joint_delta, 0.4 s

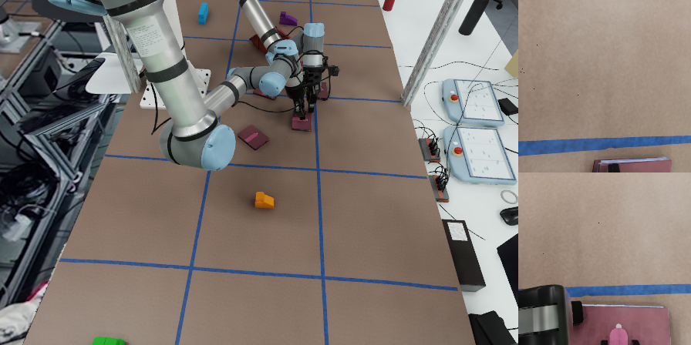R joints 33 -55 87 -77 96 70, 538 -162 39, 30 -2 -95, -6 -100 0, 24. L joints -35 -159 -31 -156 -119 -88, 576 -118 28, 6 -52 -85, 9 -85 52, 0. Camera 407 -1153 1001, -2 59 -81, 100 6 1

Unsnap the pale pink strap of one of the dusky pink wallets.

R499503489508499500501 L500500500500500500499
